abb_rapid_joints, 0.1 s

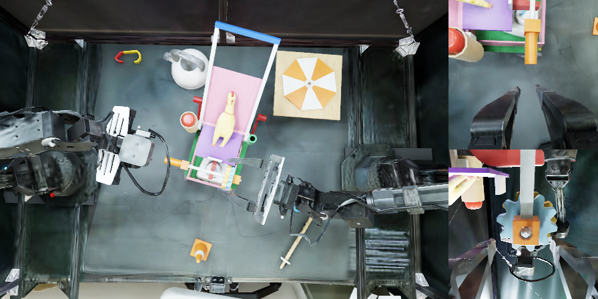R joints 13 -7 47 44 -49 -32, 3 -13 245, 30 95 -2, -96 30 -1, 59. L joints 20 -27 28 -17 63 34, 51 166 238, -12 -50 -86, -98 20 2, 17. Camera 11 3 855, 8 -1 -100, 1 -100 2
T_ROB_R: MoveAbsJ [13.1,-6.9,46.8,43.7,-48.8,-32.3], vmax, fine, tool0;
T_ROB_R: g_MoveTo 59.4;
T_ROB_L: MoveAbsJ [19.5,-26.9,28.1,-17.3,62.5,33.7], vmax, fine, tool0;
T_ROB_L: g_MoveTo 17.2;

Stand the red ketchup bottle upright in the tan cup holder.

T_ROB_R: MoveAbsJ [13.4,-11.1,36.3,71.6,-40.9,-56.3], vmax, fine, tool0;
T_ROB_R: g_MoveTo 40.7;
T_ROB_L: MoveAbsJ [31.9,-34.2,32.6,-27.3,64.8,30.5], vmax, fine, tool0;
T_ROB_L: g_MoveTo 38.4;
